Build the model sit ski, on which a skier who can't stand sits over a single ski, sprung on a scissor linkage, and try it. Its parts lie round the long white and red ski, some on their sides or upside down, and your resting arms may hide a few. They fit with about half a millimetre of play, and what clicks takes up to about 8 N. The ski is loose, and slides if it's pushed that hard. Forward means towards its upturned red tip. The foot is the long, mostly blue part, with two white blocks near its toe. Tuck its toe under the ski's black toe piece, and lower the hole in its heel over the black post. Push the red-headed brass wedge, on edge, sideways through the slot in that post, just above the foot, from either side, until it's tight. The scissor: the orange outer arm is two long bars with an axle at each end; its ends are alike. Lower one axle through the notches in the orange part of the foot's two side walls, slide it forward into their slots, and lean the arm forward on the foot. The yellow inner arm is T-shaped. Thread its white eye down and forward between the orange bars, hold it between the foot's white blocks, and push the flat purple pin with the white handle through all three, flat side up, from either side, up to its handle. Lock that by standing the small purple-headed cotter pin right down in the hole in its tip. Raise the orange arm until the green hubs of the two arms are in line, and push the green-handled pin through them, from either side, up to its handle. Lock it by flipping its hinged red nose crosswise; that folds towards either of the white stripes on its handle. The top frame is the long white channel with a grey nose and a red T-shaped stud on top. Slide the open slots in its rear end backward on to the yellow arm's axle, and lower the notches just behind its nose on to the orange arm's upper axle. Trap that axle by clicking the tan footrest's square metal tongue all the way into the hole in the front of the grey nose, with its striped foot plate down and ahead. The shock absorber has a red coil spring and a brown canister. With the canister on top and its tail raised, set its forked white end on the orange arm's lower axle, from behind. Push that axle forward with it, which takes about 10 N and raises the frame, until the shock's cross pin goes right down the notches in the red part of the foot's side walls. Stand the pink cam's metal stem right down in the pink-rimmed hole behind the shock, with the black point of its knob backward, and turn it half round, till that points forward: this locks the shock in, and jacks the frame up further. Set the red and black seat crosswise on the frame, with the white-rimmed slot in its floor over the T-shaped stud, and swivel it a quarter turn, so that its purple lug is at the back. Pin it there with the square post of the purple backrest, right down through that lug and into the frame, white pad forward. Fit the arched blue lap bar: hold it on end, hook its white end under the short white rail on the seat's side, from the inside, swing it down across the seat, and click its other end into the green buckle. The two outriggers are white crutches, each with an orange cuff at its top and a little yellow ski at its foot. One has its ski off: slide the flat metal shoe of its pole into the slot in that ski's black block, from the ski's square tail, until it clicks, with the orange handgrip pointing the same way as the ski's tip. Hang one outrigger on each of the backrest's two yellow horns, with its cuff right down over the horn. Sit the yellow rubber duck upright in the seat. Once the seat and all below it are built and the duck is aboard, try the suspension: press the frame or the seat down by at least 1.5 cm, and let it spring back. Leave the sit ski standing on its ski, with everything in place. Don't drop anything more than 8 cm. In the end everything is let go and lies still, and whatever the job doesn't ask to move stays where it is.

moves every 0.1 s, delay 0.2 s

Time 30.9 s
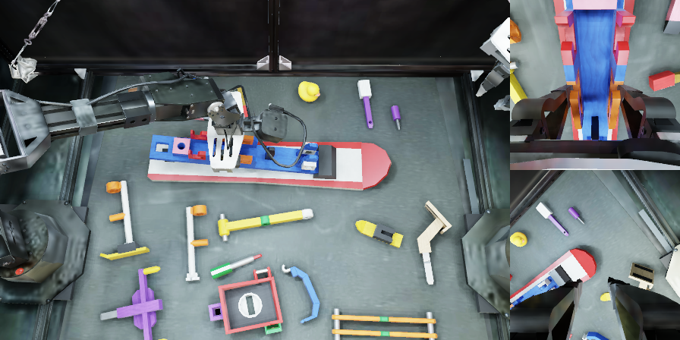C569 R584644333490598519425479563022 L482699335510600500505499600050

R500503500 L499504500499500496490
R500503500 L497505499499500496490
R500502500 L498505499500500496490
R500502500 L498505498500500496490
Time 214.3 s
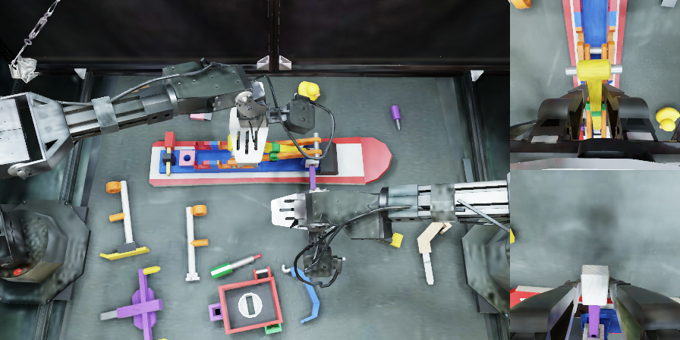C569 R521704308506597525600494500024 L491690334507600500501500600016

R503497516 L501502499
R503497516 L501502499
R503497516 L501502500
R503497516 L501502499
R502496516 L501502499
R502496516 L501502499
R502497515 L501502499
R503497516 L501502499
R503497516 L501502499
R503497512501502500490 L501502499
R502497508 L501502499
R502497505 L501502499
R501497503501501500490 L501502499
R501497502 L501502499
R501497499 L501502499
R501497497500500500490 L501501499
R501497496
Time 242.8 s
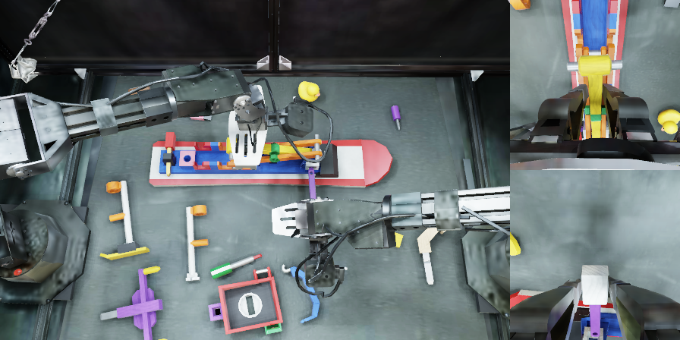C569 R521703303506597524600494501023 L491691333508600501502499600015

R500500507 L496497501
R501500506 L497497500
R501500507 L497497500
R501500506 L496497501
R501500507 L496497501
R500500507 L496497501
R500500505 L497497500
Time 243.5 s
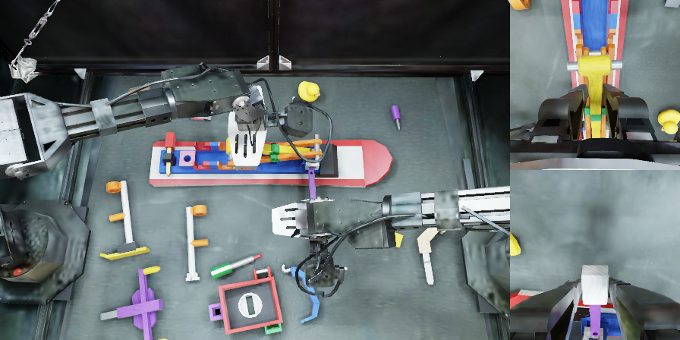C569 R521703304506597524600494501023 L491692333508600501501499600015

R500500503 L497497500
L496497501
L496497501
R500500502 L496497501
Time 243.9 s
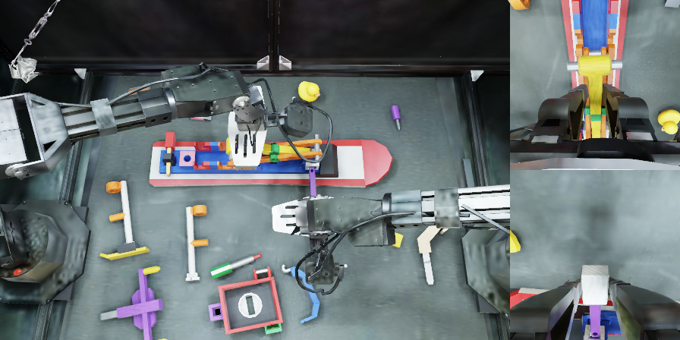C569 R521703305506597525600494500023 L490692333508600501501499600015

L496497501
L497497500
L496497501
L496497500
L496497501
L496497501
L496497501
L496497501
L497497500
L496497501
L496497501
L497497501
L496497501
L496497501
L497497501
L497496501
L496497501
L496497501
R500501503500500500506 L496497501500500500506
R501500505 L497496501
R501500508 L497497500
R500501509 L497496501
R500500510500501500500 L496497501
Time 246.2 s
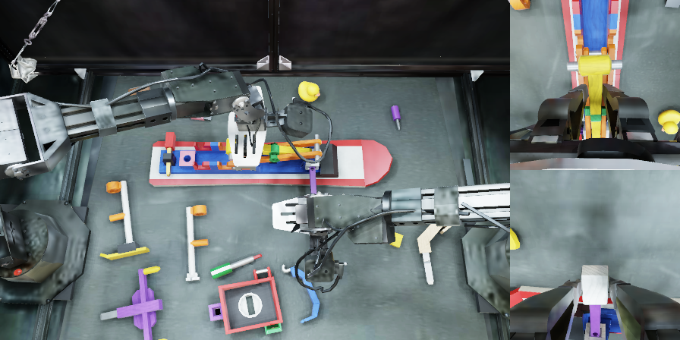C569 R521703306506597525600494500024 L490692333508600501501499600015

R501500512 L497496501
R501500514 L497496501
R500500515 L497496500
R500500516 L497496501
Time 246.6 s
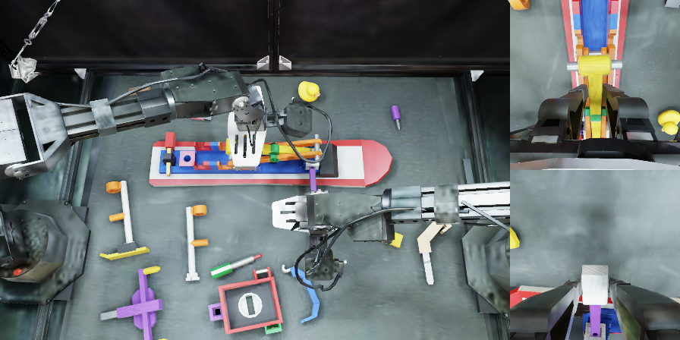C569 R521703306506597524600494500024 L490692333508600501501499600015

R501501518502502500500 L497496500
R501501517 L497496501
R501500516 L497496501
R502501516 L497496501
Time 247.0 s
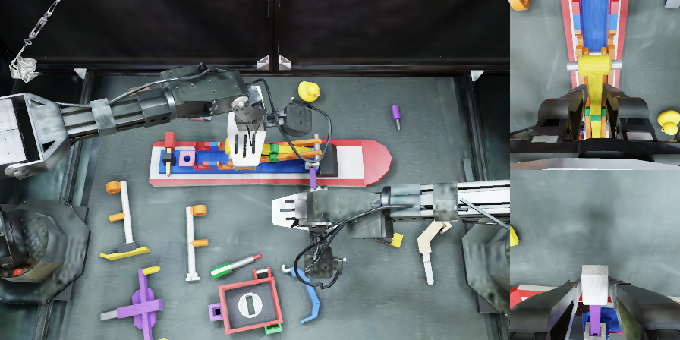C569 R521703307506597523600494500024 L490692333508600501501499600015

R501500516 L498496501
R502501515 L497496501
R501500515 L498496501
R501500515 L497496501
R501500515 L497496501
R501500515 L497496501
R501500514 L497496501
R502500515 L498496500
R502500514 L498496500
R502500513 L499496500
R502500513 L498496500
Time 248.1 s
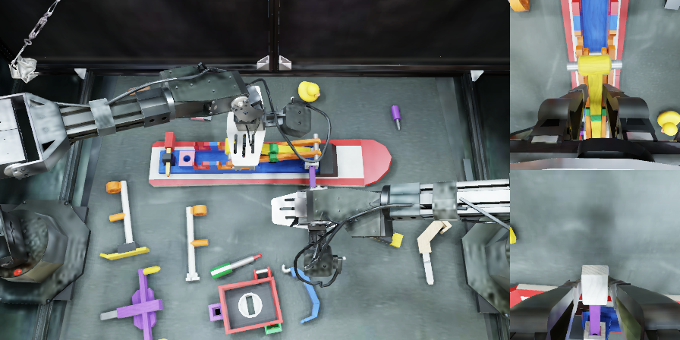C569 R521703308506597524600494500024 L489692333507600501501499600015

R502499513 L499496500
R502500512 L499496500
R502500512 L499496500
R502500513 L499496500
R502500513 L499496501
R502500512 L499496500
R502500512 L499496501
R502500513 L499496501
R502500513 L499496501
R502500512 L499496501
R502500513 L499496499
R502500513 L499496500
R502500512 L500496501
R502500512 L500495500
R502499512 L499495500
R502499513 L499494500
R502500512 L499494501
R502500512 L499493500
R502500512 L499493500
R502499512 L499493500
R503500512 L500493500
R503500513 L500493500
R503500512 L501493499
R503500512 L500494500
R503500512 L501494500
R502500511 L501494499
R502500510 L501494499
R503500510 L501494499
R503500510 L502493499
R503500510 L501493500
R503500510 L502493500
R502499510 L502494499
R502500510 L502494499
R503500509 L501494500
R503500509 L501494500
R502500510 L501494500
R502500509 L502493500
R503500509 L502493500
R502500510 L501494499
R502500509 L502495499
R502500509 L502495499
R502500509 L501496500
R502500509 L501497500
R502500510 L502497500
R502499510 L502498499
R503500509 L502498500
R502499509 L502499500
R502499509
R503500509 L502499500
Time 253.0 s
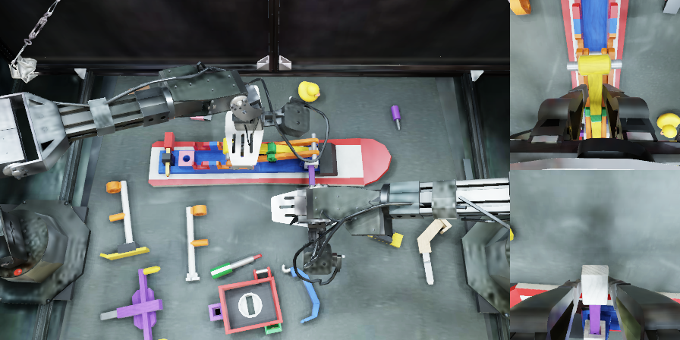C569 R521703308505597524600495499024 L489692333507600500501500600015

R503500509
R503500509 L503499499
R502500509 L502499499
R502499509 L502499500
R503500509 L502499499
R503500509 L502499500
R503500509 L502499500
R502499509 L502499500
R503500509 L502499500
R502499509 L502499500
R502499509 L502499500
R502499509
R503500509
R503500509
R502500509 L502499499
R502499509
R503500509
R502499509
R503500509
R503500509
R503500509 L501499499
R502499509
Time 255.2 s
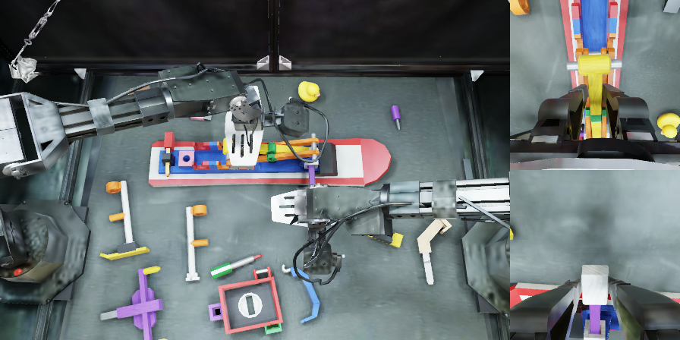C569 R521703309505597524600495499024 L489692333507600500501499600015

R503500509
R502501505500501499490
R502500502
R501500498500500499490
R502501496
R501500496499499499490
R501500493
R500500490
R500501489
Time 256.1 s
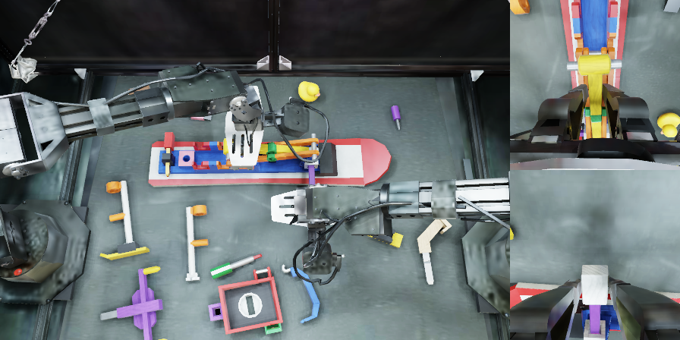C569 R521703309506597524600494499023 L489692333507600500501499600015

R501501487
R500501484498498499490
R500501485
R500501486
R500501486
R500500486
R500501486
R500501486
R501501486
R500501486
R501501486
R500501486
R500500486
R500501486
R500500486
R501501486
R500501487
R500501487
R500501487
R500500488
R500501487
R500501488
R499501488
R499501489
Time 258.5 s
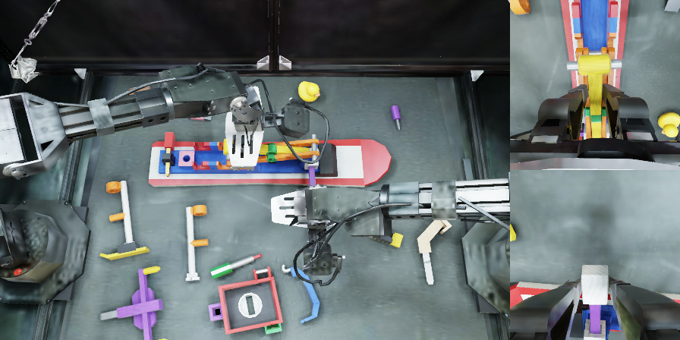C569 R521703308506597524600494500023 L489692333507600500502499600015

R500501488
R500501489
R499501489
R499501489
R499501489
R499501489
R499501489
R500501489
R500501489 L500503500499500501490
R499501488 L502505500
R499501489 L502504500
R500501489 L502504501
R499501489 L501504500
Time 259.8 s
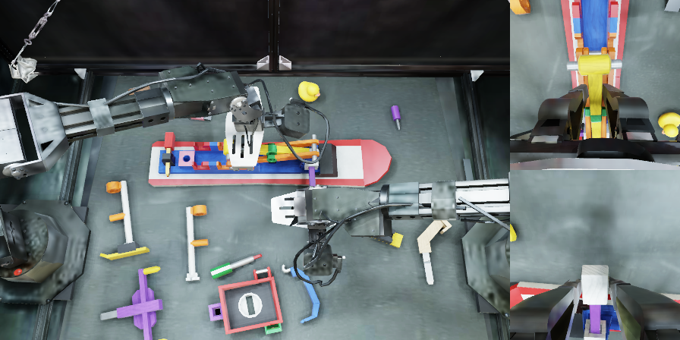C569 R521703308506597524600494500023 L489692333507600500502500600015

R499501489 L502505500
R499501489 L501505500
R499501489 L501505501
R500501489 L501505500
R499501489 L502505500
R499501490 L501505500
R499501490 L502505501
R499501490 L502504501
R500501490 L501505501
R499501491 L501505501
R499501491 L501504502
R499501491 L502505501
R499501492 L501505502
R499501492 L501505501
R499501492 L501505501
R499501492 L501504501
R499501492 L501504501
R499501492 L501505501
R499501492 L501504501
R500501492 L501504501
R500501492 L501504501
R499501493 L502503501
R499501492 L501504501
R499501492 L501503501
R499501492 L501504501
R499501492 L501503501
R499501492 L501504501
R499501492 L501504501
R499501492 L501503501
R499501492 L501503501
R499501492 L501503501
R499501492 L501504501
R499501492 L502507501
R499501492 L503509501
R499501493 L503509501
R499501493 L502509501
R499501493 L502508500
R499501493 L502508500
R499501493 L502508501
R499501493 L502508500
R499501492 L502508500
R499501493 L502508500
R499501492 L502508500
R499501493 L502508500
R499501493 L502508500
R499501493 L501508500
R499501493 L501508501
R499501492 L502507501
R499501493 L502508501
R499501493 L501508501
R499501493 L502507500
R499501493 L501508500
R499501493 L501508500
R499501493 L501508500
R499501493 L501508500
R499501493 L501508500
R499501493 L501508500
R499501493 L501508500
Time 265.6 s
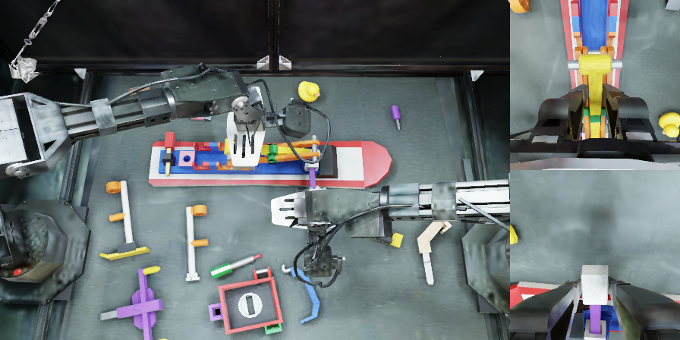C569 R521703307506597524600493499023 L490693333507600500502500600015

R499501493 L501508500
R499501493 L501508500
R499501495499499501506 L501508500500500500506
R499501498 L501507500
R499500500499500500500 L501508500
R500500503 L500507500
R500501505499501501500 L499506500
R499500508 L498504499
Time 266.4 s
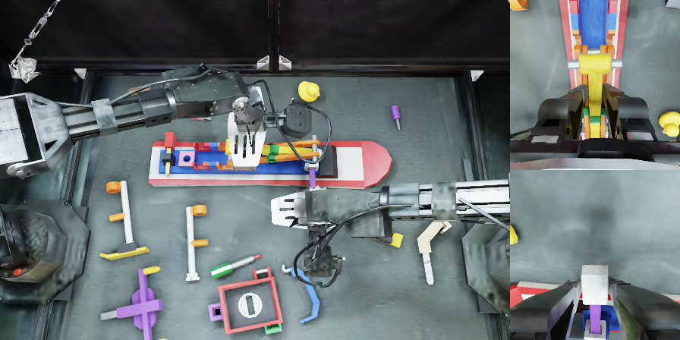C569 R521703307507597524600493500024 L491693333508600500502500600015

R500501509 L497504500
R500500511 L497504500
R500500513501502500500 L497504500
R500500516 L497505500
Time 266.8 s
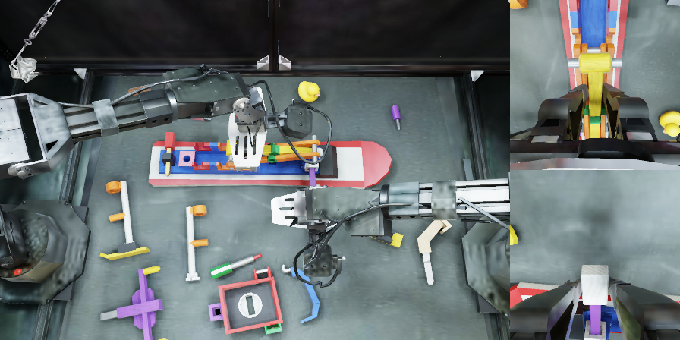C569 R521703307506597522600494499024 L491693333508600500502500600015

R499499515 L497504500
R499500515 L497504500
R500500515 L497504499
R500500515 L497504499
